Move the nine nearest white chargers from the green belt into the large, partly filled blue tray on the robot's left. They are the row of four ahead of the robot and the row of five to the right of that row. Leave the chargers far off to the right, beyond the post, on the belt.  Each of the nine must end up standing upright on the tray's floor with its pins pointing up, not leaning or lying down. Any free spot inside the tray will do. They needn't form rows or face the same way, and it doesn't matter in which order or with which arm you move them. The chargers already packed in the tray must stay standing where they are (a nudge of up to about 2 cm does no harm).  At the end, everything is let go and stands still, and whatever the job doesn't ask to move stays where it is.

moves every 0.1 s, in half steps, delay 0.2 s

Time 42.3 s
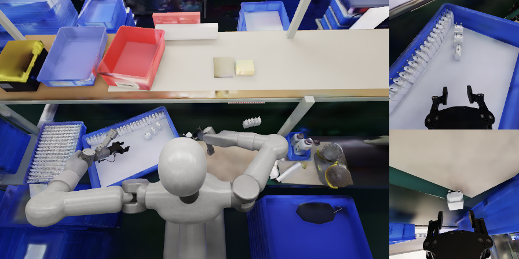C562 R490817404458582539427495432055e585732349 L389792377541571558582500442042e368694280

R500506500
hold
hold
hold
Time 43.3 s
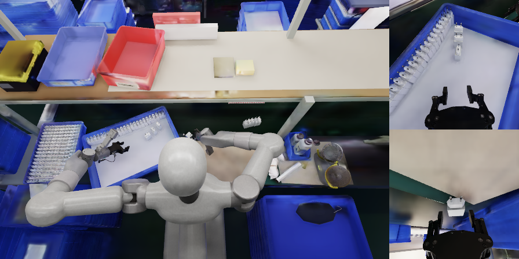C562 R488822406460583540429499430055e581733351 L389792377541571558582500442042e368694280

R490518505
R492512504
R497506501500500500460
R498502499501500498460
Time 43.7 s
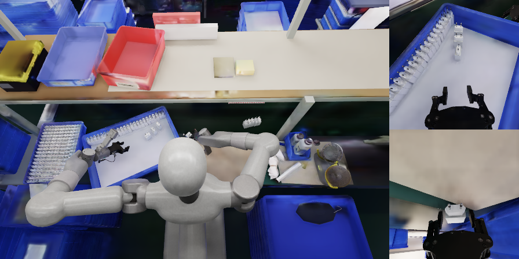C562 R485827408460583540429499430055e577736352 L389792377541571558582500442042e368694280

R498502499501500498460
R498502499500500500464
R499500497500500500464
R501500498500500500464
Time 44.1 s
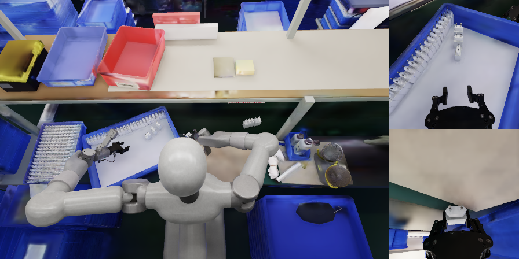C562 R485827408460583540429500430036e577736352 L389792377541571558582500442042e368694280

R500486500
R500472500
R499474502
R500486506
R501496503
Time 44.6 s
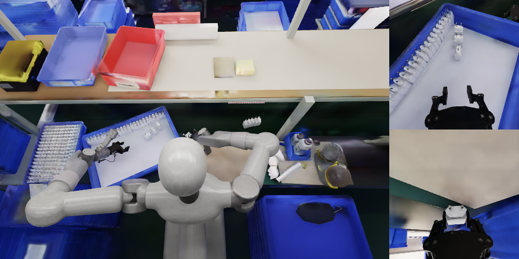C562 R485824407460583539429500429036e577735352 L389792377541571558582500442042e368694280

R501496503
R501496503
R501496503
hold
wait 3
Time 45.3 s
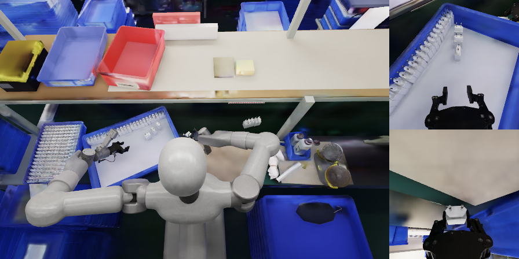C562 R485824408460583540429500430036e578734352 L389792377541571558582500442042e368694280

R500484500
R500468500497502501490
R499448504494516511490
R499438504489530519490
R495442502484540528490
R493448502480548531490
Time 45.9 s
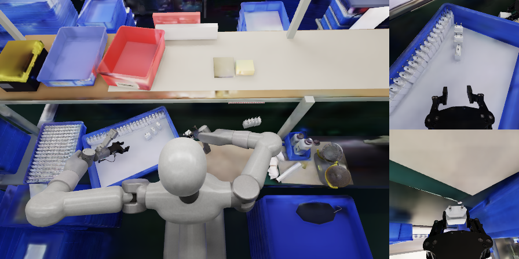C562 R485814408459582540422491438036e580733351 L389792377541571558582500442042e368694280

R490456499476550532490
R484456498475548534490
R477462498478546533490
R471466498478544533490
